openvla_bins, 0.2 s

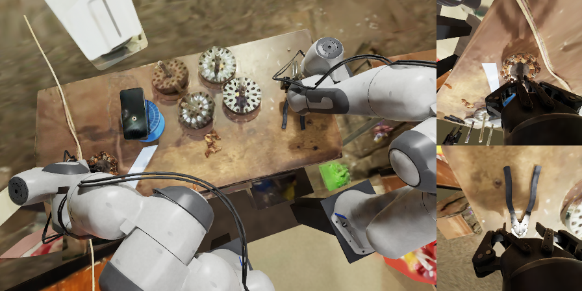R 296 -204 1136, 1 16 99, -100 -7 2, 80. L -426 80 1051, 14 -8 99, -88 -47 9, 16. Camera 1133, 0 -16 -99

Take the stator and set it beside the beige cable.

128 128 128 128 128 128 231 128 128 127 128 128 128 0
